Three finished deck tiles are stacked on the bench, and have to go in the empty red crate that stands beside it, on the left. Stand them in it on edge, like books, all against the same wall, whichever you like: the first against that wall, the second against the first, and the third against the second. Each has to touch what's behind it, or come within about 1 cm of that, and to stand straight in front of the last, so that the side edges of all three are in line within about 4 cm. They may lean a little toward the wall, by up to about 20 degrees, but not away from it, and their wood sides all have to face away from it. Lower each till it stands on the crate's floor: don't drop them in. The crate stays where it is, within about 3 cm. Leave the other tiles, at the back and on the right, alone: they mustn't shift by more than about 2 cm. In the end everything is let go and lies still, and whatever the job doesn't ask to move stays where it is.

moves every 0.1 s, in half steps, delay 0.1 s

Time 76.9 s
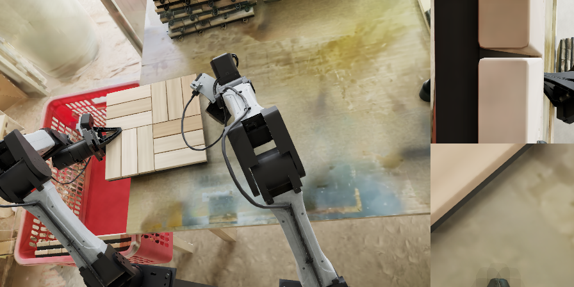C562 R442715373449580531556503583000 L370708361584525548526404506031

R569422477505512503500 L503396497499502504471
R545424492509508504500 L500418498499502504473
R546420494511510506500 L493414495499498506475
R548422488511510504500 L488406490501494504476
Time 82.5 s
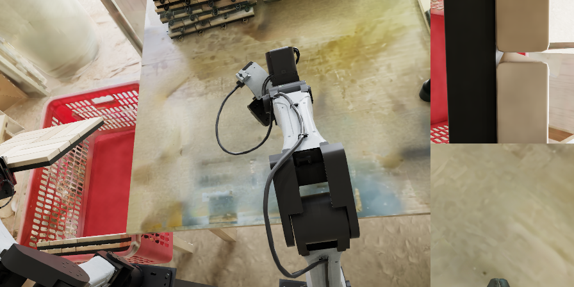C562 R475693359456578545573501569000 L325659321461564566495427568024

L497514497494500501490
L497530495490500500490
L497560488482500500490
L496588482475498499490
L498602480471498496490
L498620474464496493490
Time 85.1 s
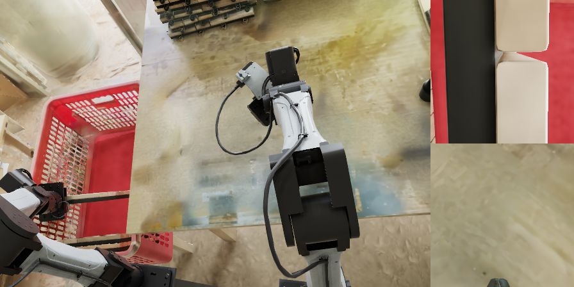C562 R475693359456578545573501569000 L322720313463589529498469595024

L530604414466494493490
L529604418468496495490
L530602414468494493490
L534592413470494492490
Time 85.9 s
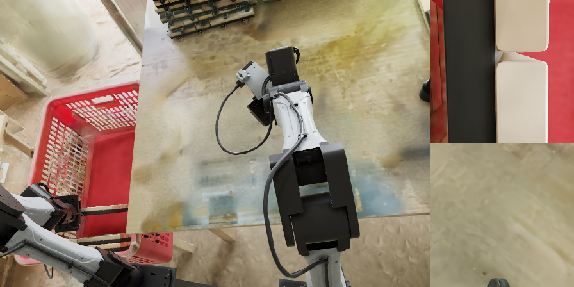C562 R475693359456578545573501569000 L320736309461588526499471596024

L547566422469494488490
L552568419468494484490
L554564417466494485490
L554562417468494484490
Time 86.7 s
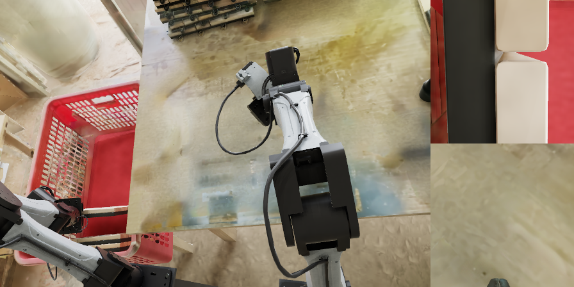C562 R475693359456578545573501569000 L320741309460587527499470595024

L553548421468494484490
L555548421468494484490
L556550420466494483490
L555548425468494482490
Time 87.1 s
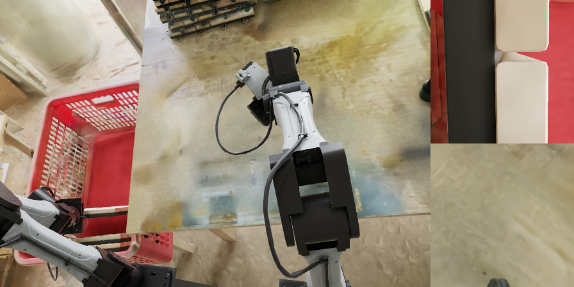C562 R475693359456578545573501569000 L321742307460588526499472596024

L542536438472494486490
L527522455479496490490
L514510472487498495490
L514508479487500495490
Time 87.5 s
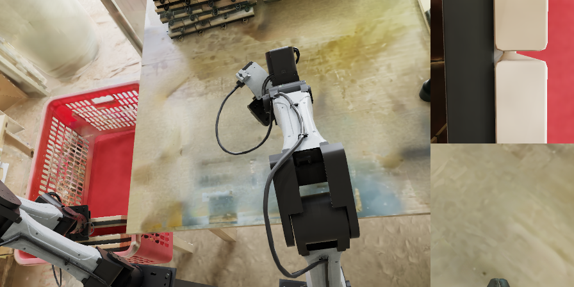C562 R475693359456578545573501569000 L325746302464591519496478597024

L514508479487500495490
L514508479489500494490
L514508479489500494490
L512508481489502496490
L512508481489502496490
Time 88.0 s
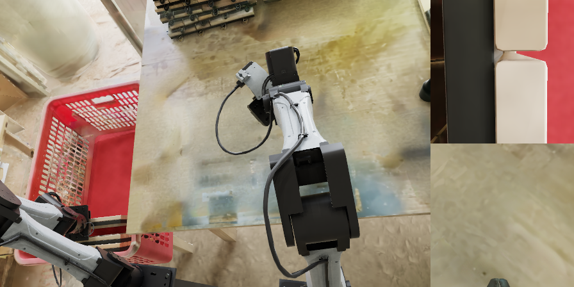C562 R475693359456578545573501569000 L325746302464591518495478598024

L513508483489502496490
L513508483491502496490
L511508485491502496490
L510506488493502497490
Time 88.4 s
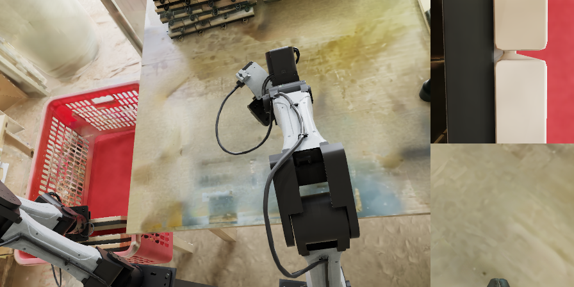C562 R475693359456578545573501569000 L325746301464592517495480598024

L508506490
L509506492
L507506492
L507504492
L507504492
L507504492
L507504492
L507504492
L507504492
L505504493
L505504493
L505504495
L505504495
L503504495
L503504495
L501504496
L502504498
L503504497
L503504495
L503504495
L501502496
L503504497
L502502498498500498514
L502502500498500498509
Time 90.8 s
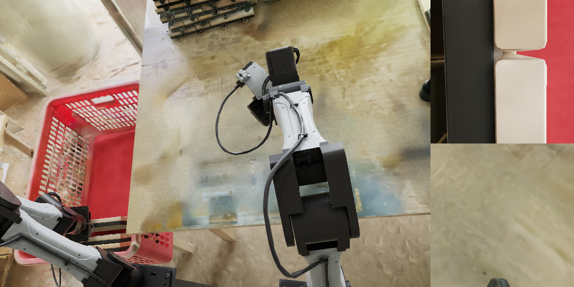C562 R475693359456578545573501569000 L325746300464592516495481598024

L502494498500500498507
L500488502507496494500
L502466500511492494500
L501442496511492494500
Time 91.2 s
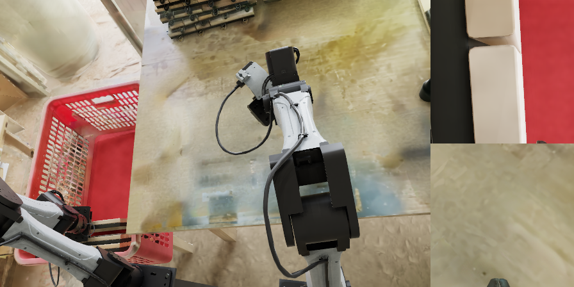C562 R475693359456578545573501569000 L325745299463592511501489599031

L499412496515490495508
L499394504519490494508
L497394515523490493515
L500402527525490493511
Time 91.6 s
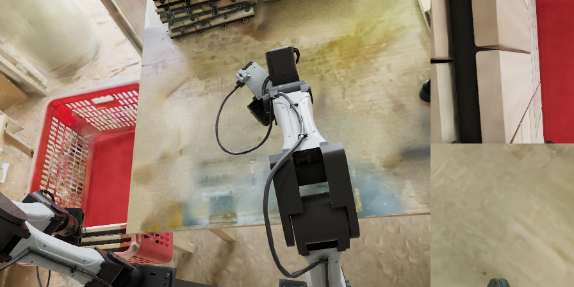C562 R475693359456578545573501569000 L326732292463593503500496600044

L493428542531490493506
L481440561539492500500
L472454571544492503500
L467458577546492506500
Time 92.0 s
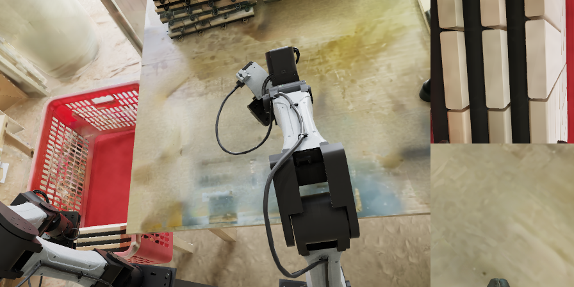C562 R475693359456578545573501569000 L331728287469595496499504600050

L460456580549490510500
L455456583550490512500
L453454586550490512500
L453456586550490512500
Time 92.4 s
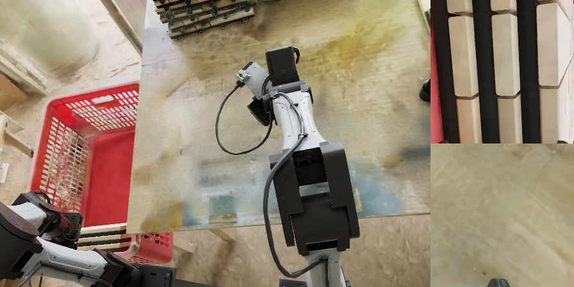C562 R475693359456578545573501569000 L331728287470595495499505600050

L458460583549492510500
L474474569544494505500
L489488555535498501500
L498494546526500498500
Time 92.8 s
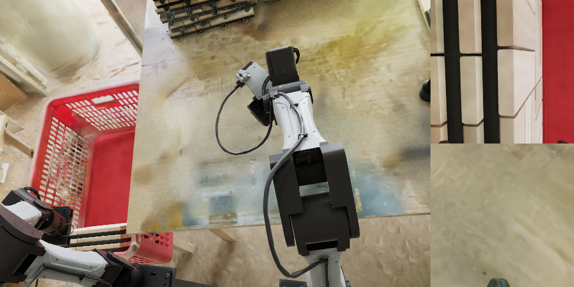C562 R475693359456578545573501569000 L326723292464593504495494600050

L499496535520502498500
L504498526514504497500
L504500518509504496500
L504500509503504497500
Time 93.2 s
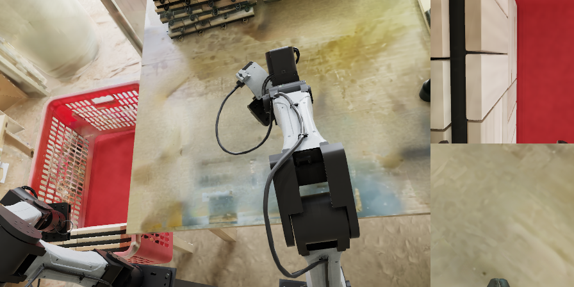C562 R475693359456578545573501569000 L325722297464592513494484599050

L503502503
hold
hold
hold
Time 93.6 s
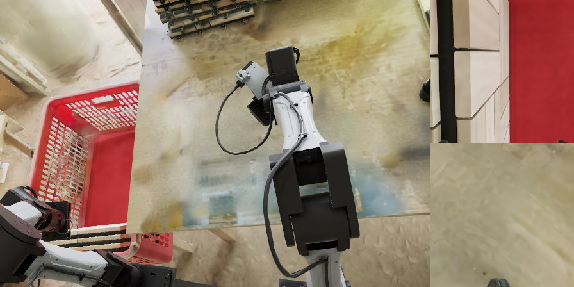C562 R475693359456578545573501569000 L325722298465592515495482598050

hold
L502502498
hold
L502502498
L501502496
L501502496
L503502495
L503504495
L503504495
L503502495
L503502495
L502502498
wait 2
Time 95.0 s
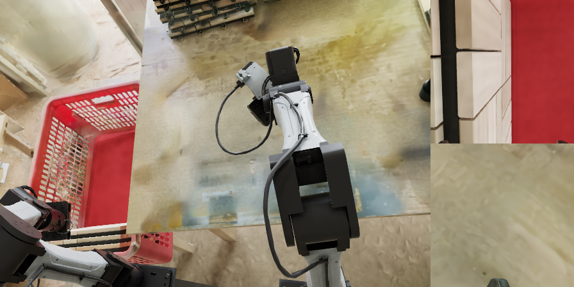C562 R475693359456578545573501569000 L325722297465593514495483598050

hold
hold
hold
hold
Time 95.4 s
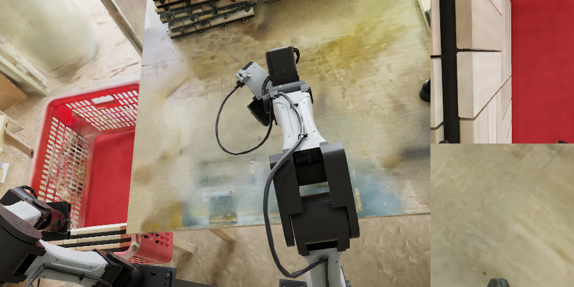C562 R475693359456578545573501569000 L325722297465593514495483598050

done
